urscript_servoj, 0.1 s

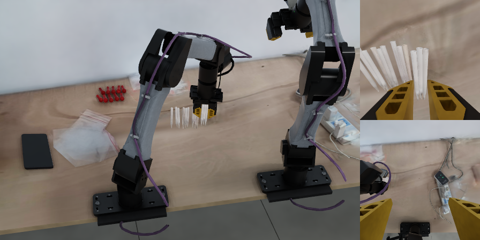R joints -12 77 99 -84 -6 -10, 274 -271 307, 47 0 -88, 0 -100 0, 93. L joints -42 122 92 -62 -1 -27, 292 -34 31, -1 4 -100, -27 -96 -4, 19. Camera -795 229 972, 75 -13 -65, -17 -99 0
servoj([-0.2102, 1.3444, 1.7198, -1.4635, -0.1039, -0.1818]) # right
rq_move(0) # right
servoj([-0.7414, 2.1313, 1.6113, -1.0884, -0.0247, -0.4740]) # left
rq_move(204) # left

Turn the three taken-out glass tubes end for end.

servoj([-0.7456, 2.1355, 1.5958, -1.0472, -0.0040, -0.5586]) # left
rq_move(213) # left
